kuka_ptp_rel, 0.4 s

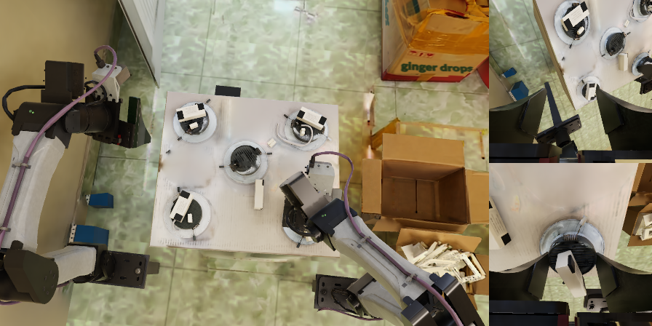R joints 44 77 38 -38 13 42, 171 -169 36, 33 -1 -94, 0 -100 0, 76. L joints 2 81 72 -57 25 6, 294 250 187, 38 -42 -82, -24 -91 35, 85. Camera 31 -28 1037, 25 3 -97, 11 -99 0

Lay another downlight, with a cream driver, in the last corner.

R: PTP_REL {A1 -0.97, A2 1.82, A3 0.50, A4 0.61, A5 0.23, A6 -1.04}
R: GRIP(33.8)
L: GRIP(85.0)
